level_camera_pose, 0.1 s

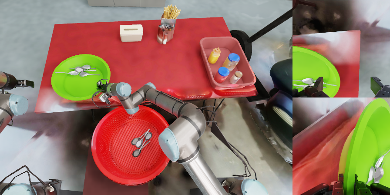R -277 1015 624, -62 67 42, -56 -74 37, 18. L -612 804 507, -1 91 42, -100 0 -3, 87. Camera 1078, 3 87 49, 100 -3 0
R431754406438567542444426537018 L347701377499591542400500497087

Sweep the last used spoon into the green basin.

R431756406439567541444426537000 L347701377499591542400500498087
